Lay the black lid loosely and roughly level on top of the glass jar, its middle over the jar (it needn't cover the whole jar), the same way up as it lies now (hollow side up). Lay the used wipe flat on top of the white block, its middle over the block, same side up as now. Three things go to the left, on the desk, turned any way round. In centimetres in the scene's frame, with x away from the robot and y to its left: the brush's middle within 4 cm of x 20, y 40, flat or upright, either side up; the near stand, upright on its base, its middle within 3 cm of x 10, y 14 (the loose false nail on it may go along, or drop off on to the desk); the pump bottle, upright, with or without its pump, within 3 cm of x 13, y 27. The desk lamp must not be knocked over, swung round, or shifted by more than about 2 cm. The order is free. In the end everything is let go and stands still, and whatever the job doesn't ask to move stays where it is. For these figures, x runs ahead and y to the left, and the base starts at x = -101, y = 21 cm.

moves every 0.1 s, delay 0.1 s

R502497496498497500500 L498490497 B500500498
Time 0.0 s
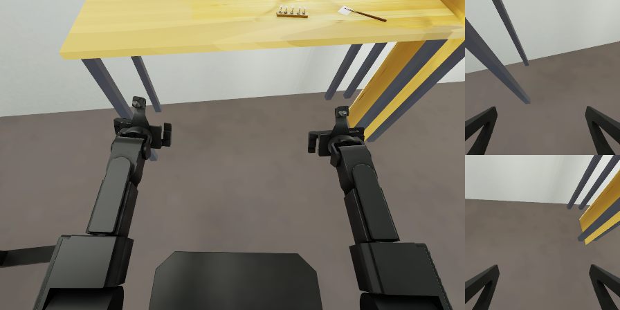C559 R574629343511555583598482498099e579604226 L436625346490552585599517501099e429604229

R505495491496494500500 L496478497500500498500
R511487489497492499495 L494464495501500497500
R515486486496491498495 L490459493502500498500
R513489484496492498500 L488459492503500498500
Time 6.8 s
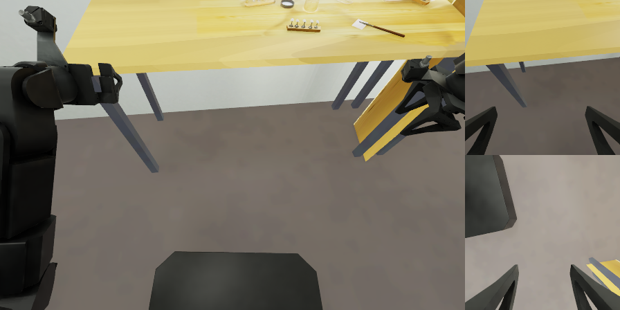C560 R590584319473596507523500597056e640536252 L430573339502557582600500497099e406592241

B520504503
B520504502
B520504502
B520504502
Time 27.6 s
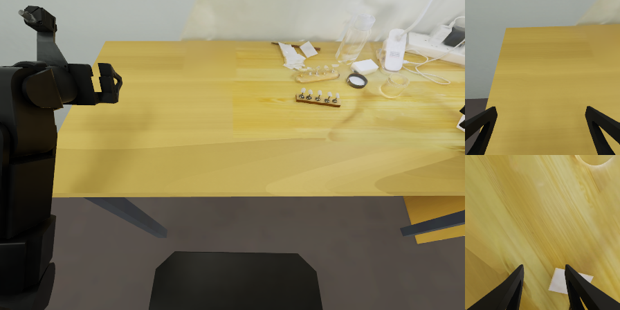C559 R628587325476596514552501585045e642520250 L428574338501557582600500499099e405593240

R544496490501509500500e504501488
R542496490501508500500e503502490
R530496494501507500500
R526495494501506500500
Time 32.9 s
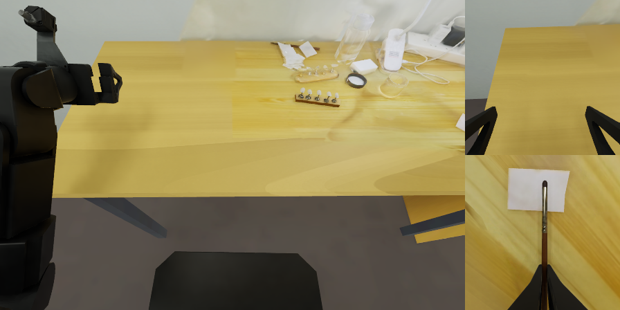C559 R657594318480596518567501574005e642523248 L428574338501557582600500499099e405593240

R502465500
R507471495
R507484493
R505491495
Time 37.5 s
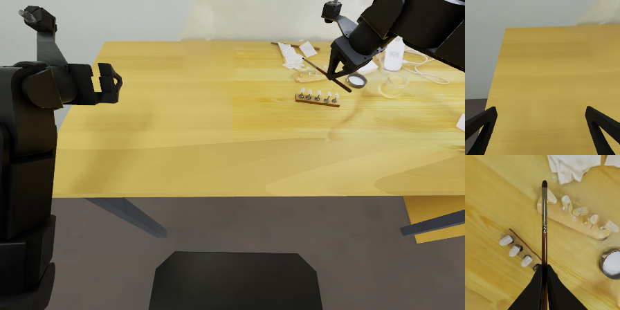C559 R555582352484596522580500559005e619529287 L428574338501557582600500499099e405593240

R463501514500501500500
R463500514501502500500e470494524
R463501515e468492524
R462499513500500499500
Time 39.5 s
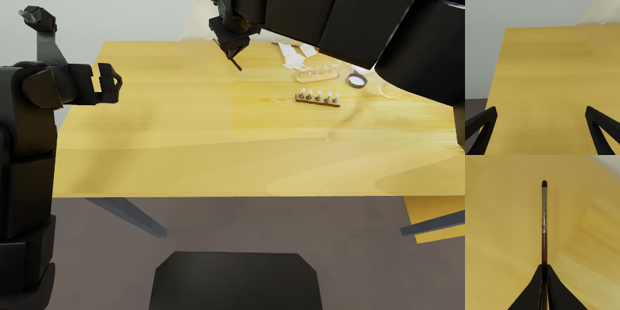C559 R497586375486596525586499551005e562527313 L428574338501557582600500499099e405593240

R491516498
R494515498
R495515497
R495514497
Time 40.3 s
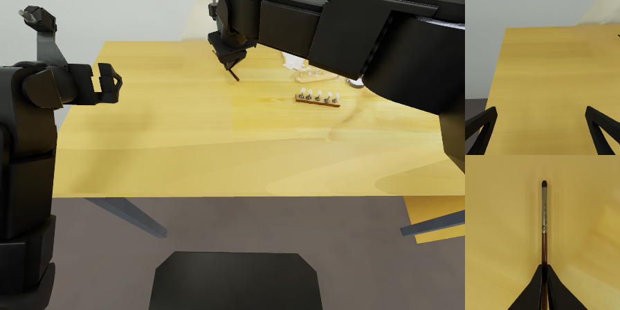C559 R496594375486596524587500550005e559530313 L428574338501557582600500499099e405593240

R494507497
R494505498
R494505498
R494504498
R494504498
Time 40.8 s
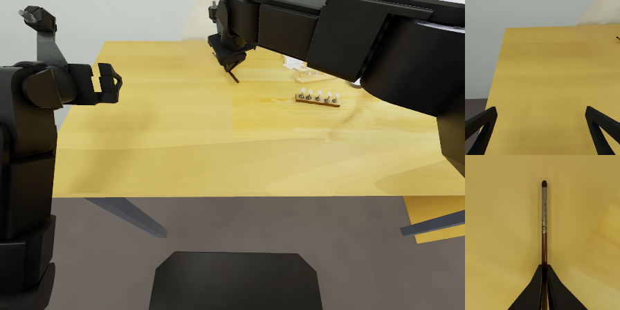C559 R495595375486596524587500550005e559531313 L428574338501557582600500499099e405593240

R495504497
R499503499
hold
hold
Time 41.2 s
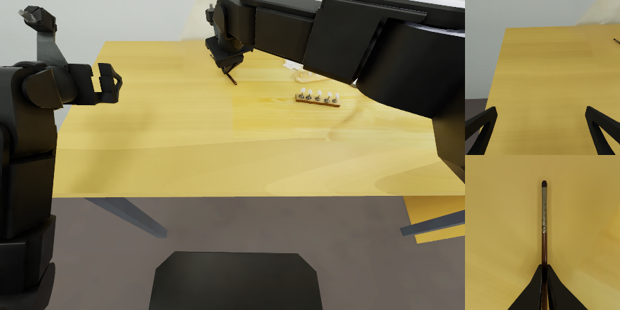C559 R494596374486596523586500551005e558531313 L428574338501557582600500499099e405593240

hold
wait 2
R500500500500501500521
R500500500500501500521
R498500499500500500514
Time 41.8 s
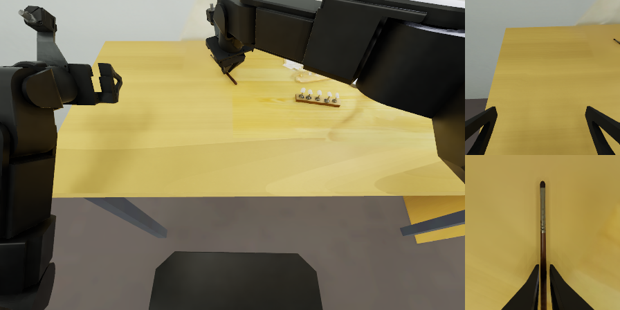C559 R495596374487596524587500550017e558531313 L428574338501557582600500499099e405593240

R498500498
R498500498
R498500498
hold
R500489499
R502478499
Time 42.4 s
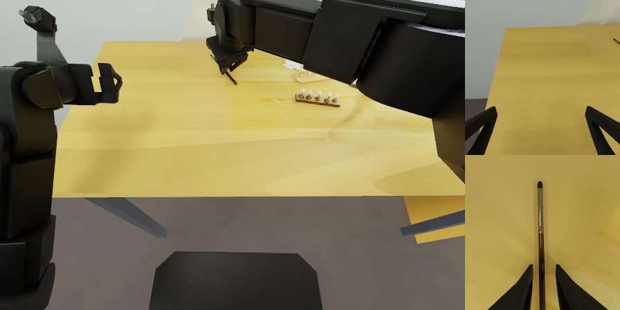C559 R495596374487596524587500550025e558531313 L428574338501557582600500499099e405593240

R515475502504502503507
R529475507508504504507
R545482507508506505509
R545486507508507504506
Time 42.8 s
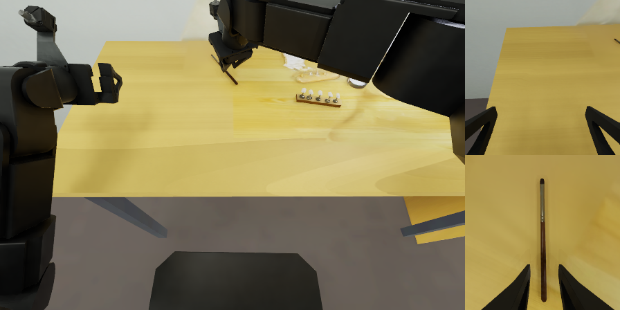C559 R499591373485595528588500548032e565530312 L428574338501557582600500499099e405593240

R541486503508506505510
R537488501508505505507e543510487
R540490500508505504510e542512485
R541491501507506505507
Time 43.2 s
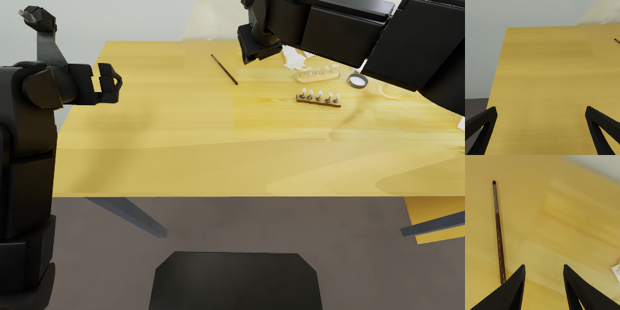C559 R514587374483590541591499541043e582532308 L428574338501557582600500499099e405593240

R541489502508506504509
R542487504509506503506
R542489502508506503510
R542489502508506503507
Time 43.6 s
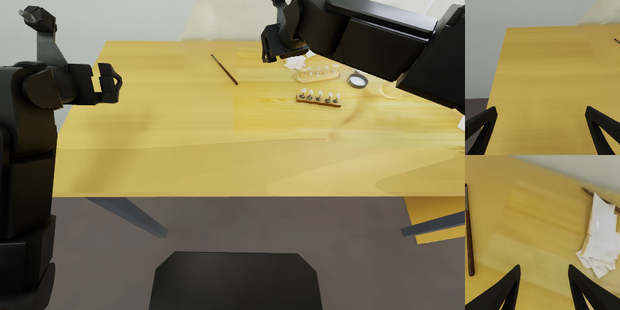C559 R527585375482584551594500534054e595535303 L428574338501557582600500499099e405593240

R543488502509507503510
R543488503509507503507e531509478
R543489502508506502510e530509477
R543490502508507503506
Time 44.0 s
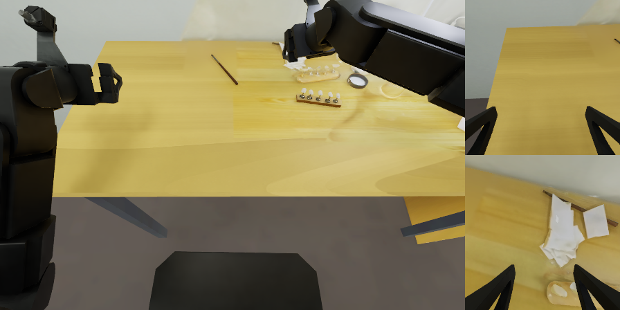C559 R541582375483577562596499527065e606538295 L428574338501557582600500499099e405593240

R544487502509507502509
R545486502509507502507
R545488502509507502510
R545489502509507501507
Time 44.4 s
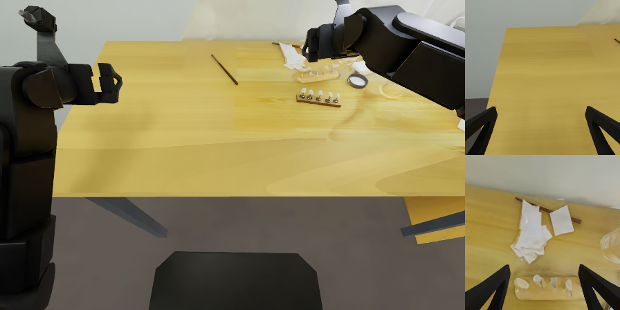C559 R555580376485569571598500520076e615540288 L428574338501557582600500499099e405593240

R545488501509507501509
R544487501509507501507
R531490501505505500500
R528491501504504500507e511504486
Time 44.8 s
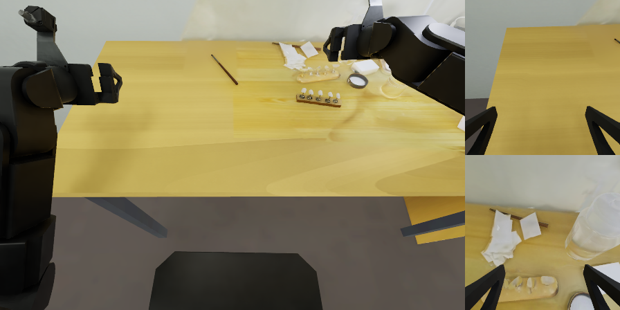C559 R569577376490560579599500512086e622541280 L428574338501557582600500499099e405593240

R526489502506504501506e510505485
R532492501505506501500
R528493500504505500500
R523490501504504500506
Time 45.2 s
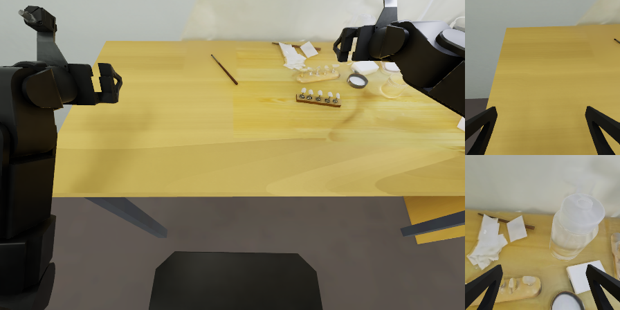C559 R575576376492556583600500509092e624543276 L428574338501557582600500499099e405593240

R520492500503503500506
R520493500503503500500
R520492501502503500500
R519493501502503500500
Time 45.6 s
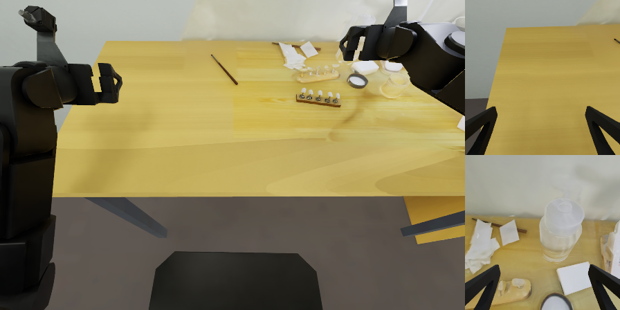C559 R579575376494553585600500508097e626543274 L428574338501557582600500499099e405593240

R520492501503504500500
R520493500502504500500
R517495500501503500500
R513493501
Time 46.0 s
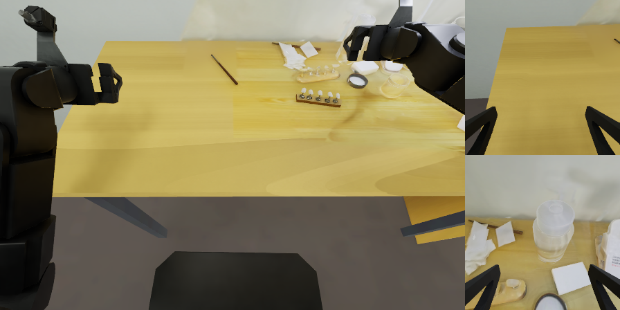C559 R581575376495551586600500506097e627543273 L428574338501557582600500499099e405593240

R513494501
R512495500
R513495500
R512495500
R510496500
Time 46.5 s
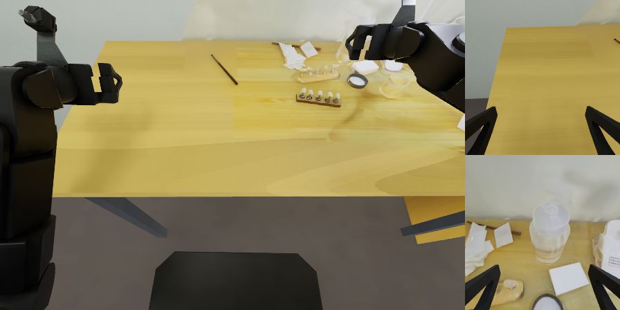C559 R583574376495550586600500506097e627542273 L428574338501557582600500499099e405593240

R505497501
R503499501
R502498501
R501498500
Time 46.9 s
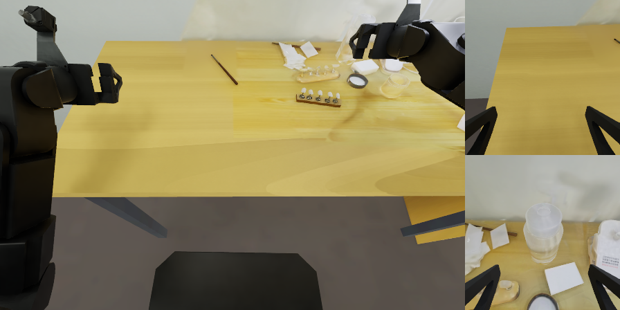C559 R584573376496550586600500504097e628542272 L428574338501557582600500499099e405593240

hold
R500503507
R498508513
R498515520
R491518524
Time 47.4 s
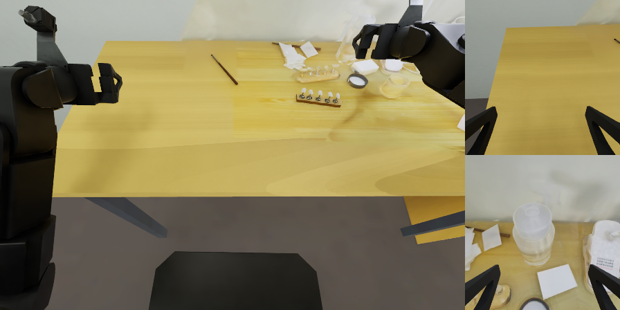C559 R588575379498550586600499503097e627542273 L428574338501557582600500499099e405593240

R489518526
R493517526
R495518523
R494517521
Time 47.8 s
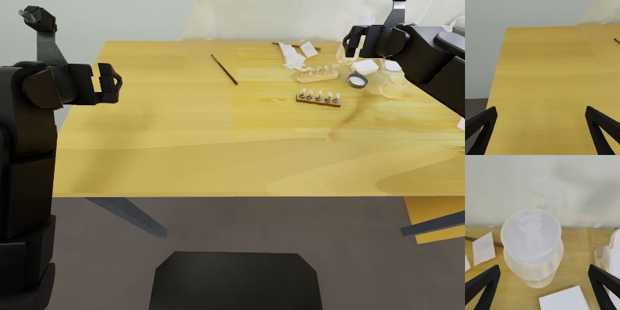C559 R586581388497550587600501503097e622545279 L428574338501557582600500499099e405593240

R493511512499499499495
R493506505500499499495
R493502502500499499490
R492503501500499499490
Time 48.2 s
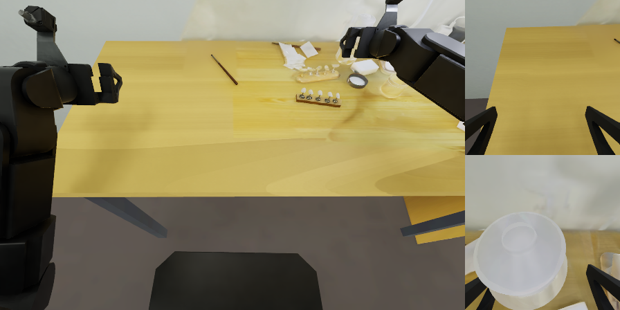C559 R587584392497550587600501503091e618546282 L428574338501557582600500499099e405593240

R491502501500499499490
R490503501499498499490
R491502501500498499490
R496500501500499499490
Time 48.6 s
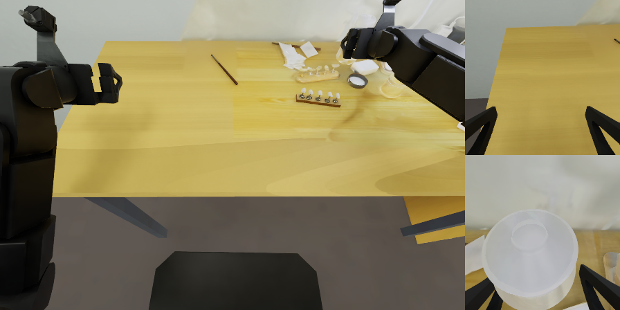C559 R585584392497550586600500503075e618546282 L428574338501557582600500499099e405593240

R499500501500500499490
R499499501500500500490
R499500500500500500490
R500500500500500500490
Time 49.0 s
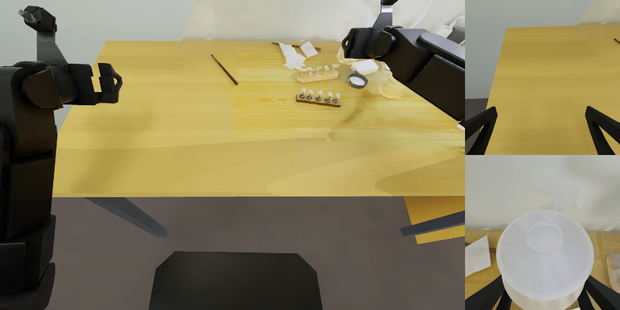C559 R584584392497550586600500504059e618546283 L428574338501557582600500499099e405593240

R500500500500500500490
R500500500500500500490
R500500500500500500490
R500500500500500500495
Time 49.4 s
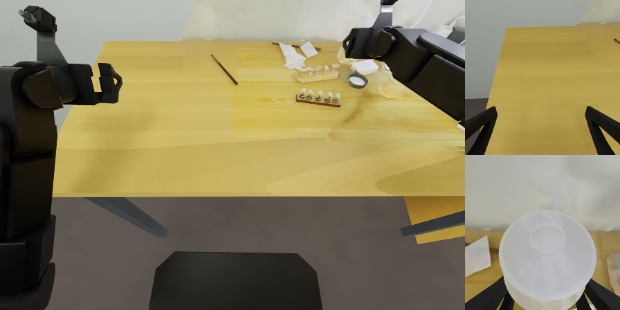C559 R584584392497550586600500504055e617546283 L428574338501557582600500499099e405593240

R500500500500500500495
R500492499500500500495
R500484499500500500505
R500471498
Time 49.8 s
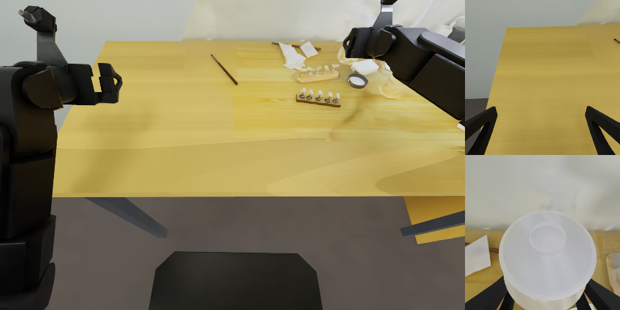C559 R584584392497551586600500503055e618546283 L428574338501557582600500499099e405593240

R498460498
R502461498e508491495
R506467498e507494494
R506481499
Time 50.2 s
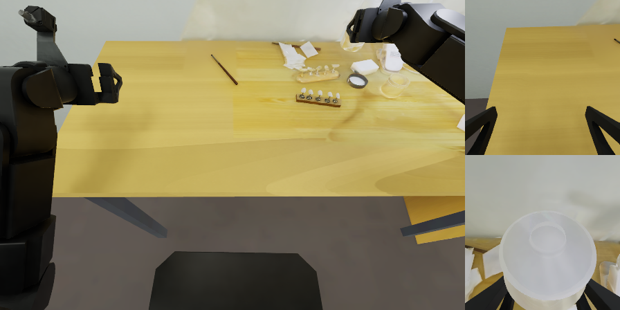C559 R582573392496552586600499505055e619542283 L428574338501557582600500499099e405593240

R505490499
R507491499
R507491499
R507491500
R507492500
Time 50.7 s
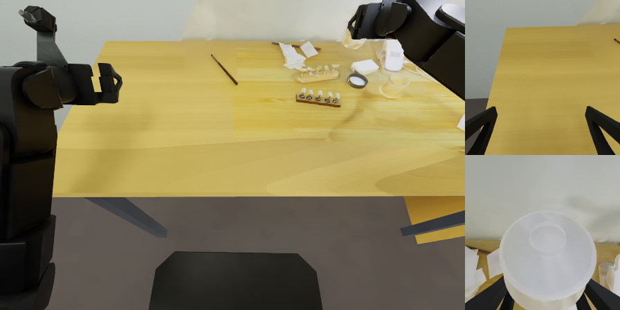C559 R582571392496552586600500505055e619542283 L428574338501557582600500499099e405593240

R506493500
R502496500
R500497500
hold
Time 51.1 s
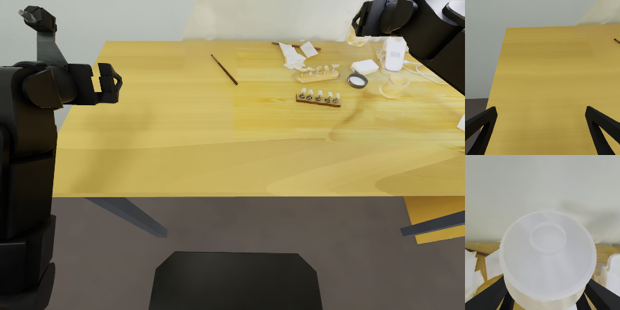C559 R583570392496551586600500504055e620542282 L428574338501557582600500499099e405593240

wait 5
R491500495500499500500
R481500490500497500500
R469502485500495500500
R465505482500494500500
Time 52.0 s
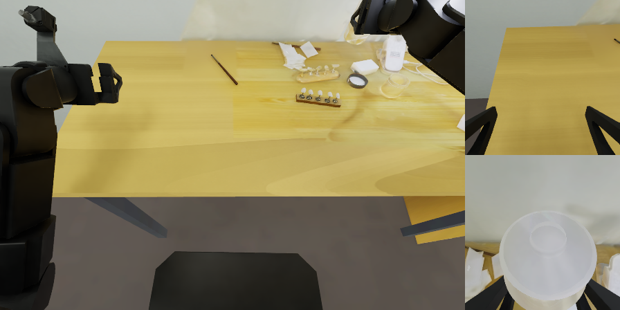C559 R580567390495549587600500505055e620542282 L428574338501557582600500499099e405593240

R461509480499493500500
R460512479498494499500
R458512479498493499500
R456511479498492500500
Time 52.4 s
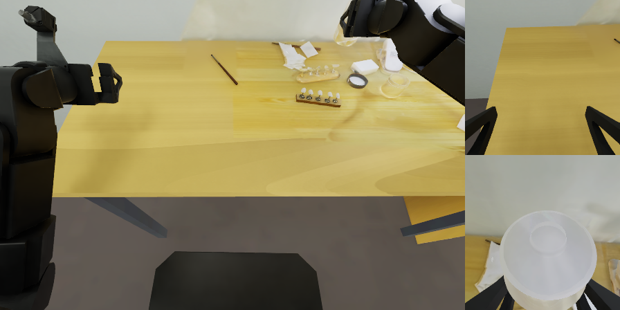C559 R570566384492548587600500509055e620543282 L428574338501557582600500499099e405593240

R453511479498492500500e488516505
R452511479498492500500e486517506
R452511479498493502500
R457505481499494501500
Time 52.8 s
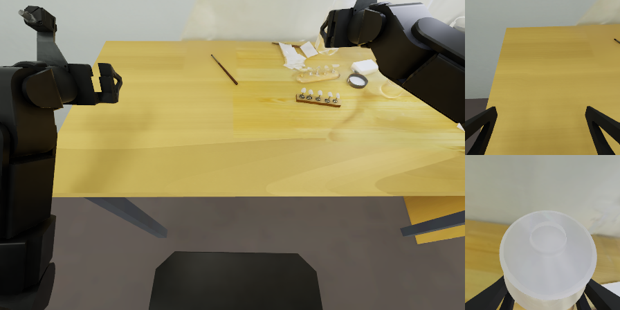C559 R557567377487549586599499516055e617547283 L428574338501557582600500499099e405593240

R456507480499493500500
R453509479499492500500
R453510478498492500500
R455509478498492500500
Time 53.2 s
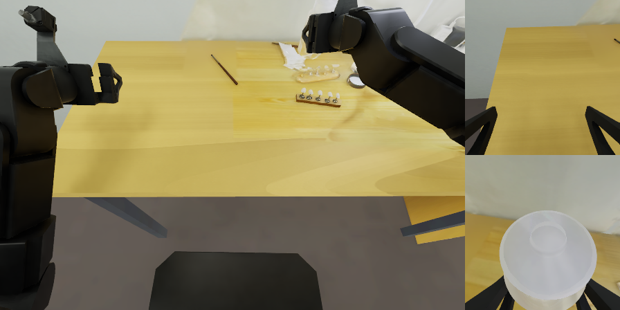C559 R545566371482549585598499521055e613549286 L428574338501557582600500499099e405593240

R455509478499492500500
R456508478499493500500e480515509
R457515478498493500500e479518507
R459523479498493501500
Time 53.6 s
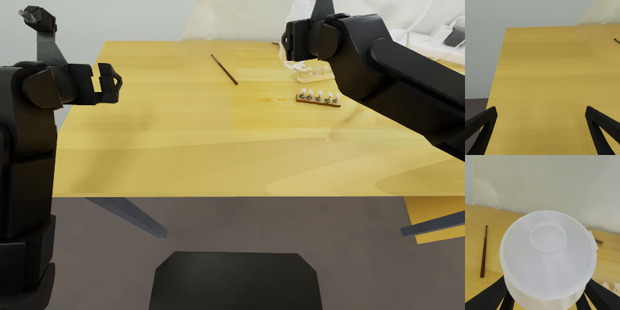C559 R532567365477548584596498527055e608552289 L428574338501557582600500499099e405593240

R473521485498495500500
R482524489497497500500
R486525493
R486530492498497500500
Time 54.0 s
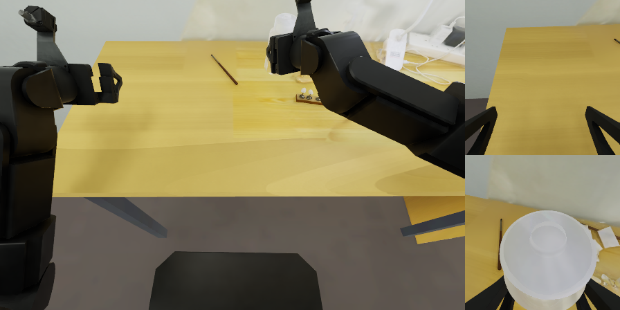C559 R525571361474548583595499531055e604556290 L428574338501557582600500499099e405593240

R487528493497497499500
R492524495497499499500
R492520496
R491520495
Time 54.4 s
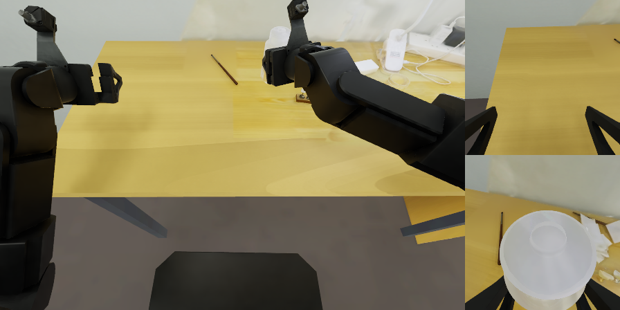C559 R524577361473548583595499532055e603559288 L428574338501557582600500499099e405593240

R492520495
R492519496
R491519496
R491519495
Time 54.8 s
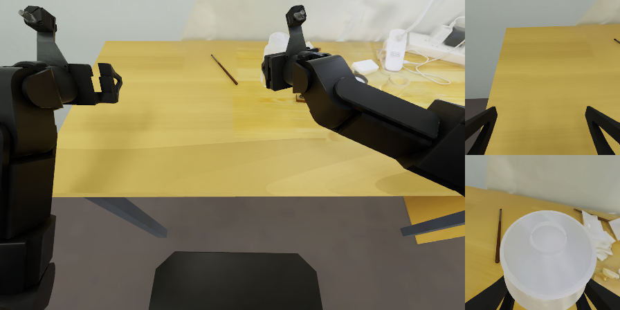C559 R524580361473548583595499531055e603561288 L428574338501557582600500499099e405593240

R491516495
R491513495
R491511495
R491511495
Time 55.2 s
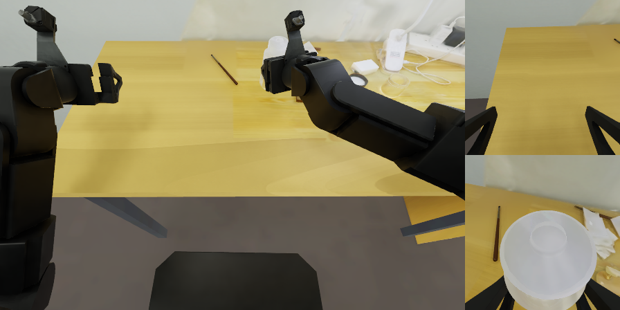C559 R524582361473549583595499531055e603561287 L428574338501557582600500499099e405593240

R491511495
R494509496
R497504499
hold
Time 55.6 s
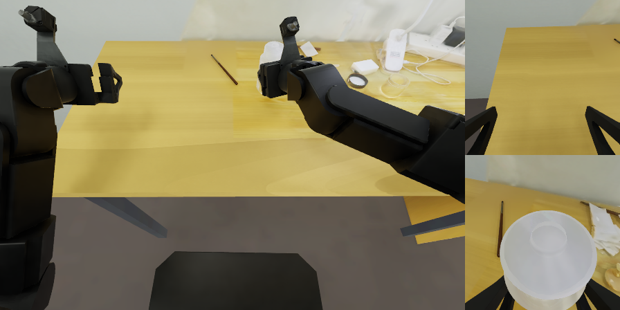C559 R522584360472550582595500533055e602562287 L428574338501557582600500499099e405593240

hold
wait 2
R500501500500500500540
R500501500500500500540
R500501499500500500530
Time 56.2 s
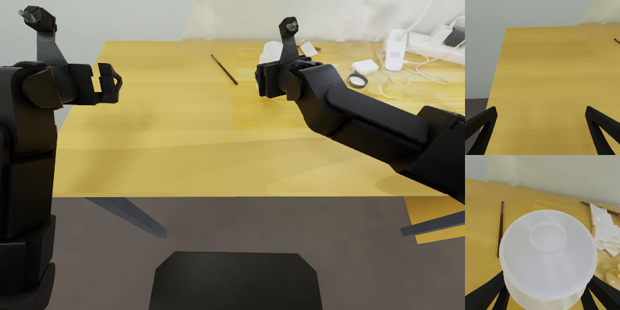C559 R522584360472550582595499533077e601563287 L428574338501557582600500499099e405593240

R500500499500500500510
hold
hold
hold
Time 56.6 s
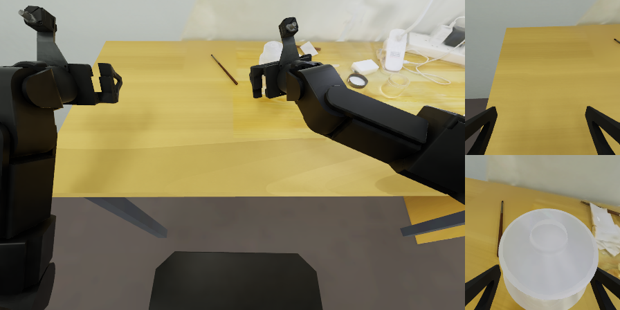C559 R522585360472550582595499533096e601563287 L428574338501557582600500499099e405593240

hold
R503495491
R506490483
R508484474
R514482472
R522485477497499499500
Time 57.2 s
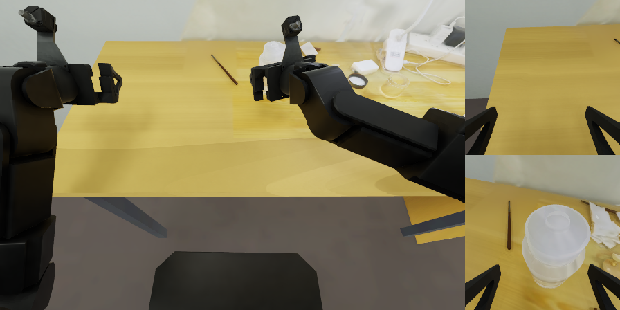C559 R522581353472550582595500533096e604562286 L428574338501557582600500499099e405593240

R524488482494499498500
R534493497492501497495
R536494509491500497495
R541494519491503496490
